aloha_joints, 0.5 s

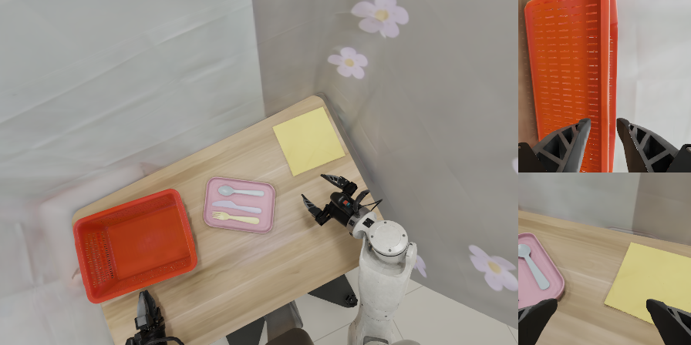R joints -108 -92 128 -134 -28 46 69, 347 -312 140, 77 19 -61, 24 -97 1, 82. L joints 128 -92 -119 -115 -97 40 -7, 339 280 103, 97 -23 -12, 11 -2 99, 25. Camera 390 -148 906, 11 -6 -99, -52 -85 0
[2.231, -1.609, -2.078, -2.001, -1.686, 0.698, -0.125, 0.30, -1.893, -1.604, 2.237, -2.338, -0.492, 0.810, 1.212, 0.99]

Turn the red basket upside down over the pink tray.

[2.152, -1.583, -2.026, -1.963, -1.682, 0.650, -0.075, 0.25, -1.893, -1.604, 2.237, -2.338, -0.492, 0.810, 1.212, 1.00]
